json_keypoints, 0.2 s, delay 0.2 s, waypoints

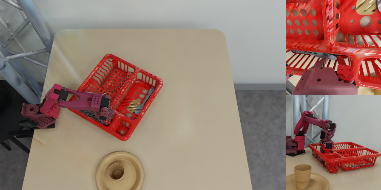R 217 -46 38, -22 3 -98, 81 -56 -19, 21. Camera 352 -380 912, 2 44 -90, 100 -6 -1
{"arm": {"points": [243.4, -48.9, 155.4, 200.8, -34.1, 42.3, 234.2, -57.1, 34.3]}}

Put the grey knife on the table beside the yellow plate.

{"arm": {"points": [226.6, -37.0, 178.2, 185.3, -22.8, 64.6, 217.1, -46.5, 57.2]}}
